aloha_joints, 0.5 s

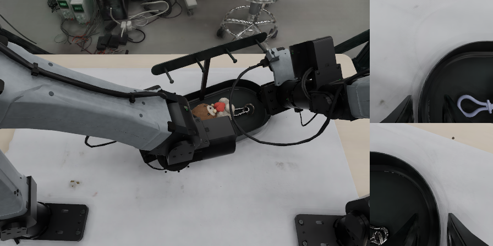R joints 21 84 31 3 -3 -3, 314 -176 33, 58 28 -77, 43 -90 -1, 29. L joints -72 104 60 -51 -42 -101, 195 79 44, 61 28 -74, 45 -89 3, 30. Camera -80 -1 554, 50 3 -86, 4 -100 -1
[-1.254, 1.813, 1.039, -0.898, -0.729, -1.761, 0.31, 0.373, 1.459, 0.537, 0.048, -0.048, -0.047, 0.29]

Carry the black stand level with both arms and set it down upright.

[-1.245, 1.840, 1.016, -0.872, -0.681, -1.744, 0.00, 0.378, 1.496, 0.543, 0.060, -0.032, -0.042, 0.00]
